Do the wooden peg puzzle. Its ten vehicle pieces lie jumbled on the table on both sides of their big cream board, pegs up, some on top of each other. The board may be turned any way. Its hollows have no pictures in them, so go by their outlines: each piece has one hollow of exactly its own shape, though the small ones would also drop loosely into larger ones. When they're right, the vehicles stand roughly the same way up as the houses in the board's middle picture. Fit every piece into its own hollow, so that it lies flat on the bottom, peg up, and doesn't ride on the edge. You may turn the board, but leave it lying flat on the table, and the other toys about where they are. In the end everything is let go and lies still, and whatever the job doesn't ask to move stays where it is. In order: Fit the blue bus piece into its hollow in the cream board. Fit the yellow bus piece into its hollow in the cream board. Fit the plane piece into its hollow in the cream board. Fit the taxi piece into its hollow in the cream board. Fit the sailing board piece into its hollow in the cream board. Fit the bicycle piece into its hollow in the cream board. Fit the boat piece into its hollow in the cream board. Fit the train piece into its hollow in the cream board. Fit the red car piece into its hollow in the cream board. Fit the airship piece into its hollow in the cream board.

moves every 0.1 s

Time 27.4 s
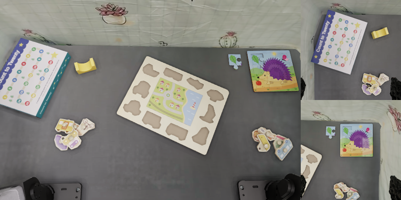C573 R595581303497589546600503500094 L419583299501590543600500498094

R501505496499502502460
R501511491499504503460
R502520483498506506460
R503521478500509508477
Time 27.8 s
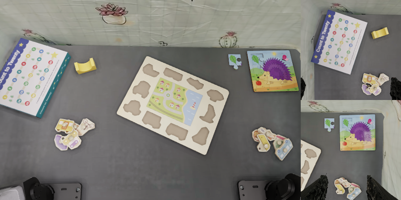C573 R595588299496592540600506497040 L419583299501590543600500498094

R502518475502511509487
R500517476503511510500
R500519478503510510500
R500522479502510511500
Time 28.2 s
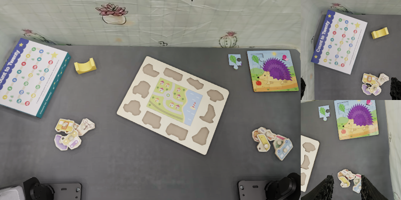C573 R597597290493592538598513485033 L419583299501590543600500498094

R499523479502510511500
R499522479501510511500
R499522479501510510500
R499522479501510510500
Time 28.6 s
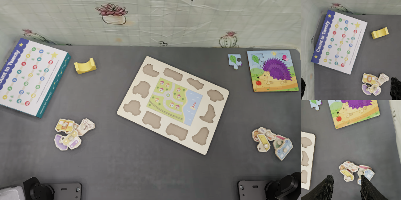C573 R599605283489593535594521473033 L419583299501590543600500498094

R498524479501509509500
R498524478501508509500
R497524479501507509500
R498524479501507508500
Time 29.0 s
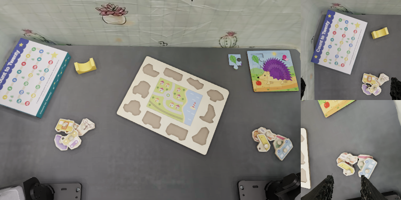C573 R600617273485593532586529458033 L419583299501590543600500498094

R497525479500507508500
R497525479500506508500
R497526480500506508500
R497527480500506508500
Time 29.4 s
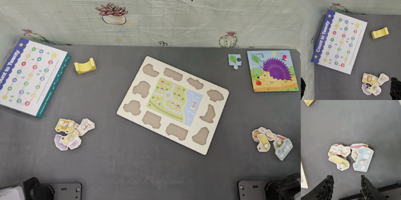C573 R601626266481593530579533448033 L419583299501590543600500498094

R497527482500506507500
R496524485500505506500
R496517490501503504500
R496514493501503505500
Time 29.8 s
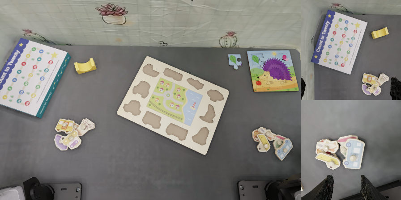C573 R602635260478593529572536440033 L419583299501590543600500498094

R496513495500503505500
R495513495499503505500
R495510497500503505500
R495508498500503504500
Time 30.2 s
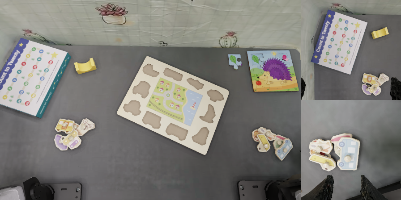C573 R602639258476593528568537437033 L419583299501590543600500498094

R495508499500503504500
R494508499499502504500
R493507499499503504500
R493506500499503504500
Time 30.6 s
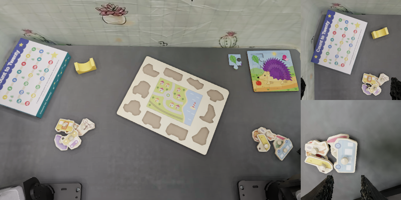C573 R602642258475593528567537436033 L419583299501590543600500498094

R493506500500503504500
R494503501500502503500
R494501501500502503500
R494500500500502503500
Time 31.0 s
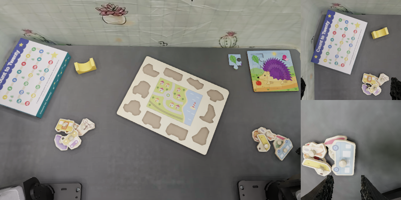C573 R602643258476593528566537435033 L419583299501590543600500498094

R493499500500502504500
R492499500500501504500
R492499500500501504500
R492499499500501504500
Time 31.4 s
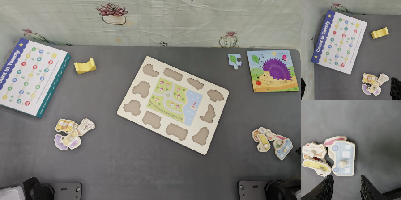C573 R602644258476593528566537434033 L419583299501590543600500498094

R492499499500501504500
R493499500500500503500
R494499499
R494499499
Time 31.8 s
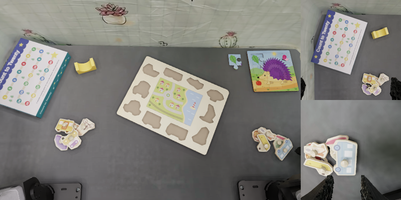C573 R601644258475592529565538434033 L419583299501590543600500498094

R496499499
R497499499
hold
hold
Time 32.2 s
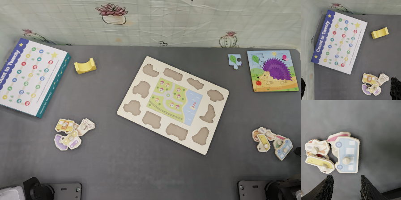C573 R600643258473592528564539434033 L419583299501590543600500498094

hold
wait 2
R500504502
R500507504
R500511505500501499500
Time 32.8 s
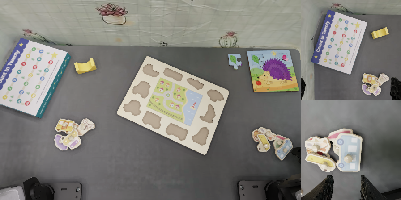C573 R598644258471592527564540434033 L419583299501590543600500498094

R504512508501502497500
R507513510502503496500
R509512511503503495500
R511508510503503494500
